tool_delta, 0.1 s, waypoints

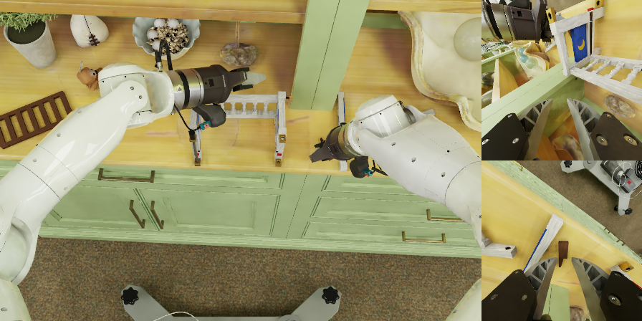R 196 1027 476, -17 94 30, -88 0 -48, 23. L 31 854 547, 79 46 41, -58 77 27, 23. Camera 1048, 0 92 40, 100 0 0

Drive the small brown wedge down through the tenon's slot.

R502499510500500500502 L500499500500500500501
